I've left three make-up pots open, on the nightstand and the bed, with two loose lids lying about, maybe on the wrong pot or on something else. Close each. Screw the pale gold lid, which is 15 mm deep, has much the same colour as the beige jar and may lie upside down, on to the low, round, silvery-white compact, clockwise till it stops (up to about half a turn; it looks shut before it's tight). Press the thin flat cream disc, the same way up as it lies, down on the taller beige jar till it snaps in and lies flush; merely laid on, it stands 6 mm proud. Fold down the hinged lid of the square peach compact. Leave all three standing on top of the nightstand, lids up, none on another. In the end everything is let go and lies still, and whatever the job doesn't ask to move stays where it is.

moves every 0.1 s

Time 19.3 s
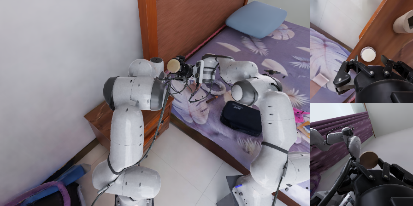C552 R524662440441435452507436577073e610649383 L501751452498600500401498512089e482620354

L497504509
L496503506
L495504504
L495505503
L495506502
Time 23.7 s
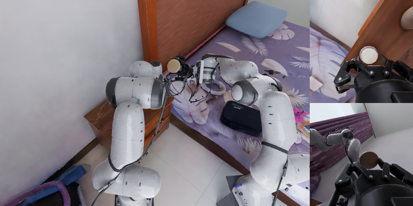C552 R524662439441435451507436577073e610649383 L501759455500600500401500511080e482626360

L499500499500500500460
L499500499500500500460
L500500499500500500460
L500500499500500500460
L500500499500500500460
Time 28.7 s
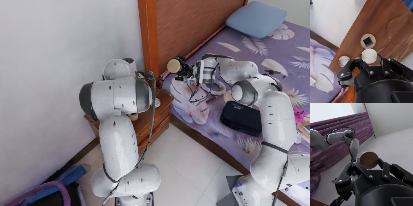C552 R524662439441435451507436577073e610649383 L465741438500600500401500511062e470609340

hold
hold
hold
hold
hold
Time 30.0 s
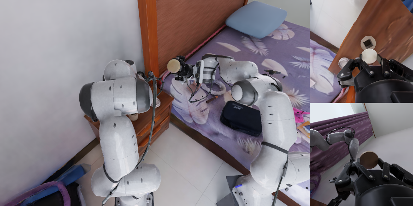C552 R524662439441435451507436577073e610649383 L465743435500600500401500511062e470609339

L497506477
L497505478
L498504481
L498505483500501499490
L498503487
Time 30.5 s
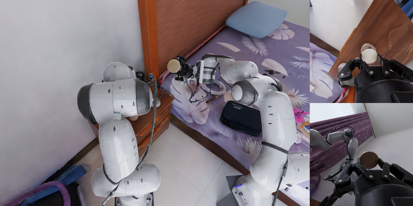C552 R524662439441435451507436577073e610649383 L464746427500600499400500509062e470607336

L498505493
L498506497
L498508499
L498509501
L498510502
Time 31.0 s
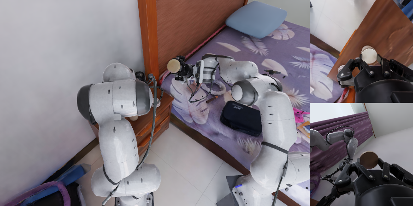C552 R524662439441435451507436577073e610649383 L464748425500600500400500509062e470607336

L498512503
L498511504
L498510504
L498508505
L498507505
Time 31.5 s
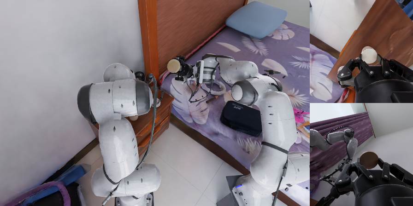C552 R524662439441435451507436577073e610649383 L464749425500600500400500509062e470607336

L498506505
L498506505
L498506505
L498504505
L499502504
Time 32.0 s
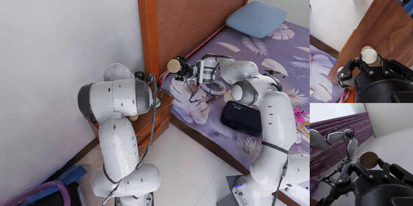C552 R524662439441435451507436577073e610649383 L464750425500600500401500511062e470608337

L500500503
hold
hold
hold
hold
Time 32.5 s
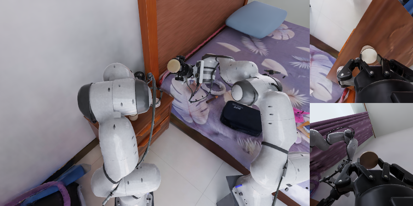C552 R524662439441435451507436577073e610649383 L463750426501600500401501511062e469608338

L501500499499500500516
L501500499499500500516
L501500499499500500516
L500499499499500500510
L500490499
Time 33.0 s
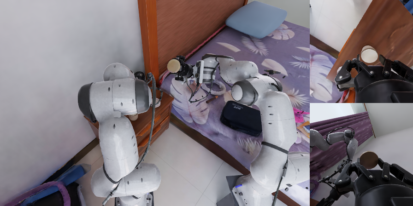C552 R524662439441435451507436577073e610649383 L464751426501600500401501511078e469608338

L500481499500499501500
L500482499
L500484497
L501488495500499501460
L501491494500499501460
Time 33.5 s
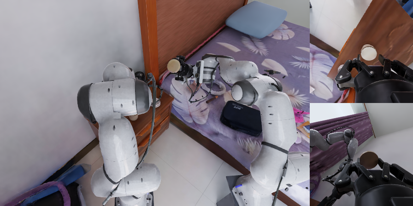C552 R524662439441435451507436577073e610649383 L464748427501600500401501511070e470608337

L501493494500499501460
L501496495500499501460
L501498495500500501466
L501500497500500501476
L500501498500500501486
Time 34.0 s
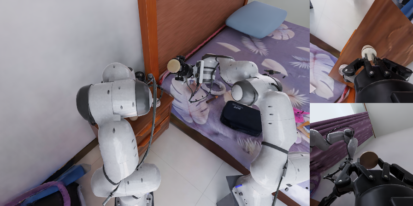C552 R524662439441435451507436577073e610649383 L464746426501600499401501510022e470607335

hold
L498501501
L498500502
L498500502
L498500502
L498500502
L499500502
L499500502
L499500502
L500500502
L500500502
L500500502
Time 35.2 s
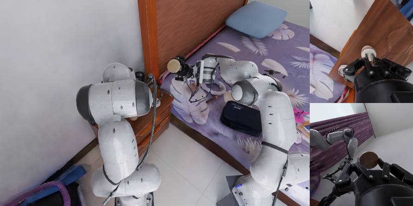C552 R524662439441435451507436577073e610649383 L464746425500600499401500510020e470606335

L500503502
L500506502
L500509501
L500511501
L500513500
L500515500
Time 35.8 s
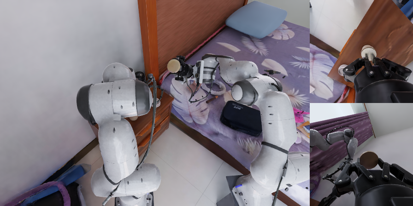C552 R524662439441435451507436577073e610649383 L464747426500600500401500510020e470607335

L500514500
L500512500
L500509500
L500508500
L500507500
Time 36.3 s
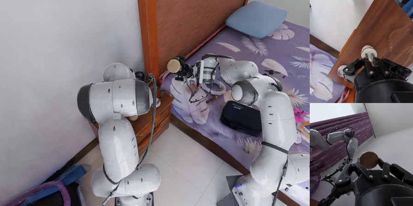C552 R524662439441435451507436577073e610649383 L464748426500600500401500510020e470607336

L500507500
L500505500
L500505500
L500505500
L500505500
L500504499
L500504499
L500504499
L500504499
L500504499
L500504499
L500507499
L500510499
L500513499
L500514499
L500514499
L500515499
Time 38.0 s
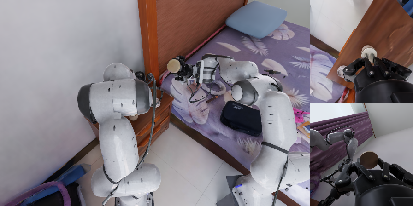C552 R524662439441435451507436577073e610648383 L464750426500600500401500511020e470608337

L500514499
L500511500
L500500500
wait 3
L500492500
L500484499
L500467499500500500540
L500450499500500500540
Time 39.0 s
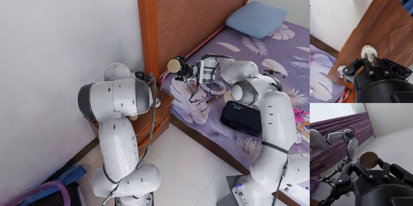C552 R524662439441435451507436577073e610648383 L464749427500600501401500511028e470608337

L500452497499500500540
L500459495499500500540
L500472493499500500540
L501482493499500500537
L501487492498500500527
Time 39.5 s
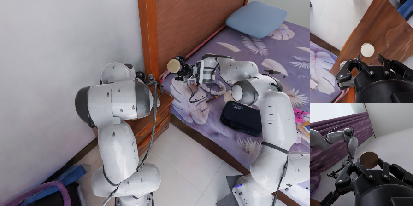C552 R524662439441435451507436577073e610648383 L464741428500600501401500511076e470605332

L501488492498500500518
L501488494499500500508
L500489496
L500493497
L500497497
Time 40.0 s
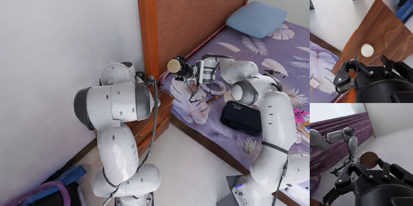C552 R524662439441435451507436577073e610648383 L464737426500600500401500511089e470604329

L500501498
L500503499
L500503500
L500502502
L500501503
L500501503
L500501503
L500501503
L500501503
L503496505502500499500e501500499
L513483511505501497500e503497491
